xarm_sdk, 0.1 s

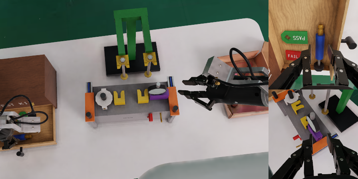R 505 -141 270, 35 62 -71, 87 -49 -1, 29. L 447 427 71, 5 14 -99, -100 -4 -5, 34. Camera 253 27 980, 34 -3 -94, -8 -100 0
right.set_servo_cartesian([505.1, -140.7, 270.3, -179.4, -45.2, 60.0])
right.set_gripper_position(242)
left.set_servo_cartesian([447.0, 427.0, 70.8, -176.9, 7.6, -87.1])
left.set_gripper_position(282)

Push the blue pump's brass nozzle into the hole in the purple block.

right.set_servo_cartesian([505.4, -140.7, 270.4, -179.3, -45.2, 60.0])
right.set_gripper_position(249)
left.set_servo_cartesian([448.0, 427.8, 46.7, -177.0, 7.3, -86.9])
left.set_gripper_position(276)
